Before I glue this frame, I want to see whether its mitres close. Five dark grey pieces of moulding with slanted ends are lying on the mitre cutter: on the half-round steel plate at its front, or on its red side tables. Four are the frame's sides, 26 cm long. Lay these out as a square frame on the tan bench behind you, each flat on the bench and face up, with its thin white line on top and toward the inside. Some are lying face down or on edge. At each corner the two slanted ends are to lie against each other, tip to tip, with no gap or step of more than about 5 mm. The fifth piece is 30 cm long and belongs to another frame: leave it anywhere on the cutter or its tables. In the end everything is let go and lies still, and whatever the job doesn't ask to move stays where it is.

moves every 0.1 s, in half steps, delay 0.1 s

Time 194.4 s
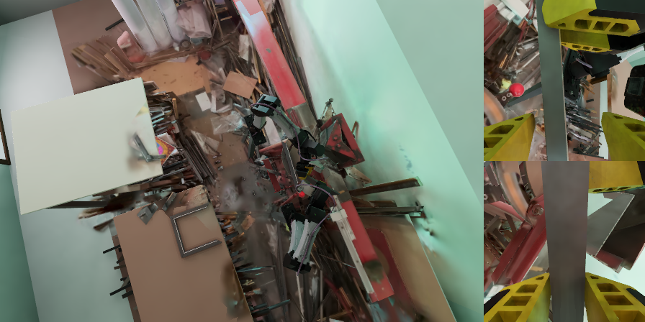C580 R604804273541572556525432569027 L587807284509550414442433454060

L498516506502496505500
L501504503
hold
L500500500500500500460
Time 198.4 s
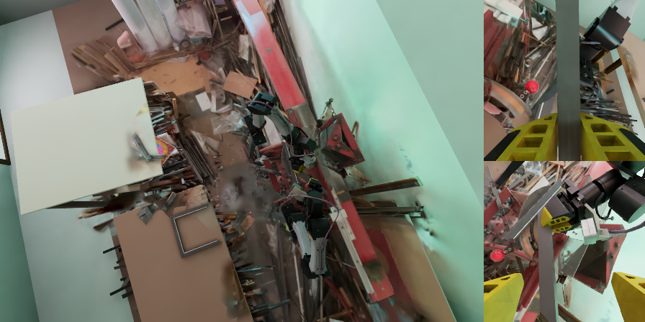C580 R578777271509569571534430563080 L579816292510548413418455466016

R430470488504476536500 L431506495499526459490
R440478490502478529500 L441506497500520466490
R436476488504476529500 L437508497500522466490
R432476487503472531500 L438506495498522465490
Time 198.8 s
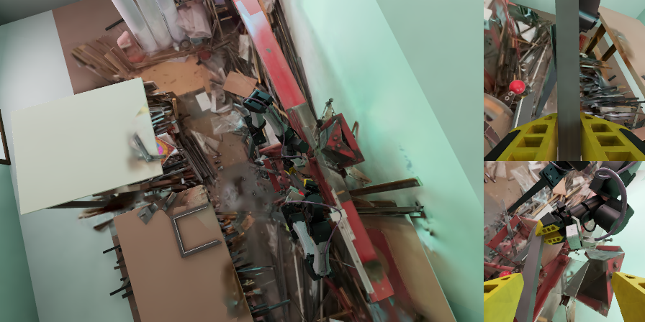C580 R569771270491566574536433564080 L569817290504547412408467479016

R440478488503476527500 L445510498499520470490
R437470487506474528500 L437508497497524469490
R430466488508470531500 L433506496496526466490
R443470491509474527500 L445506498496520471490
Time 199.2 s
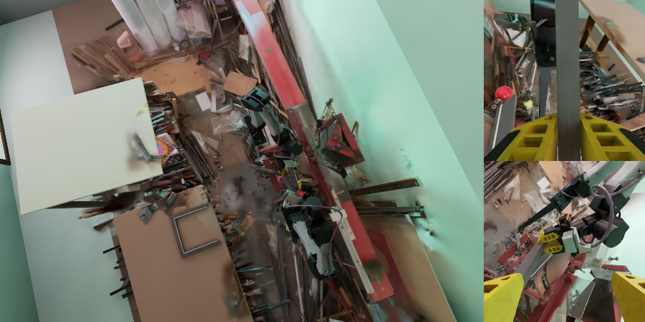C580 R559768268471563572534437569080 L557819288496547412402481494016

R438464494513472528500 L437502497494524470490
R430460493516468532500 L435498497493526467490
R416460491516460536500 L425492495490532464490
R410464494515458538500 L417484494488538463490
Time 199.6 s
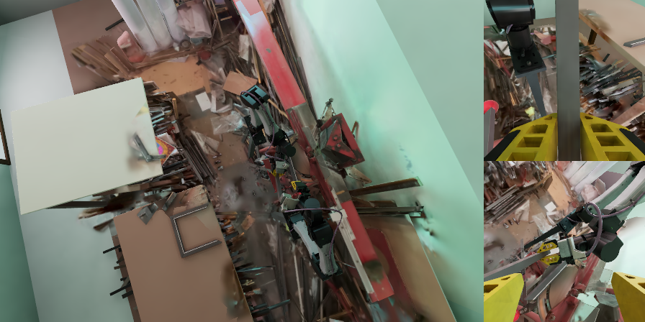C580 R551764266456556570533437571080 L547819287488546412401493509016

R408476499512458537500 L427474494484536464490
R404478500512456537500 L430468493482536468490
R403482502511458538500 L435454490478536468490
R403484502511458538500 L438440489475536471490
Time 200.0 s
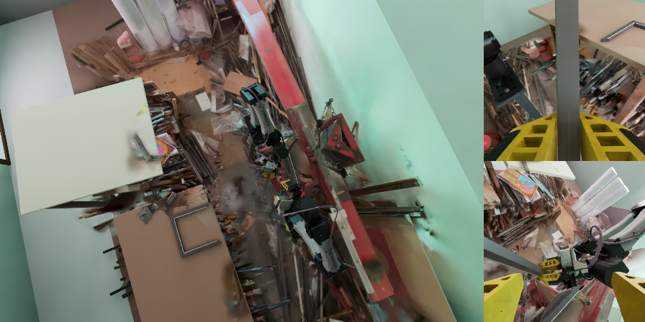C580 R538762266435545561527439574080 L535815284477542412405511530016

R409492502509460538500 L449420487470534472490
R419492499509464533500 L458412486469530475490
R432492500508470531500 L468420490473526481490
R441494497507474526500 L472436494478520485490
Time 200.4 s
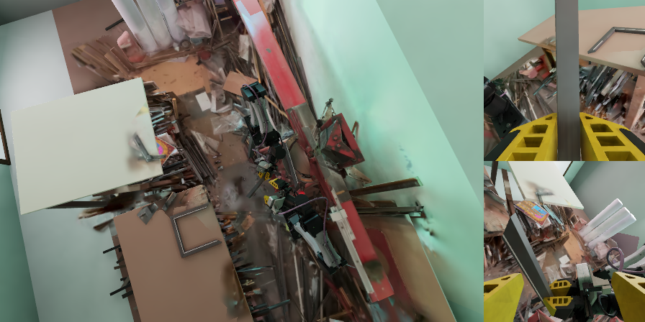C580 R526764266420534549522441578080 L527805281467534412414528543016

R454498497505480521500 L477450498483516489490
R462500498504484517500 L480458501486514492490
R468502499503486514500 L484460502488512493490
R473504498502488511500 L486464503490510494490
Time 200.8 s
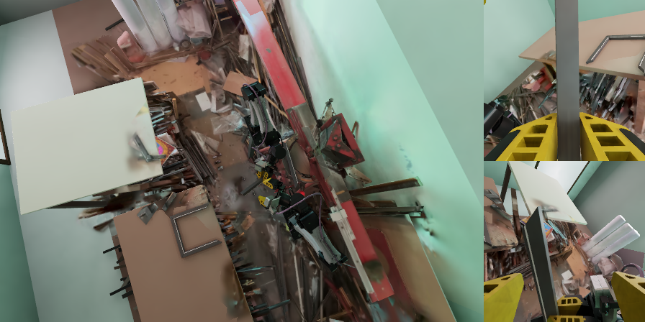C580 R520764266413526542520442579080 L525798280462529412420536547016

R479506498501490509500 L488470504491506496490
R482508497499490508500 L490474505493506497490
R482510497499490508500 L490472505493504497490
R482514495499490508500 L490468503491506496490
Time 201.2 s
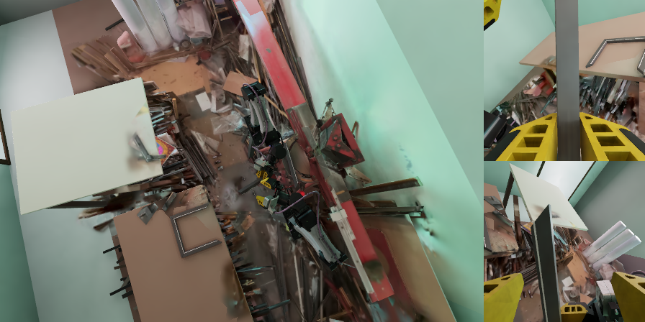C580 R517764266411523539520442579080 L524795280459528413422540549016

R482514495500492506500 L490468503491504496490
R486510497500492504500 L492476503493504497490
R491506496500494504500 L493482506
R494506500 L493484506
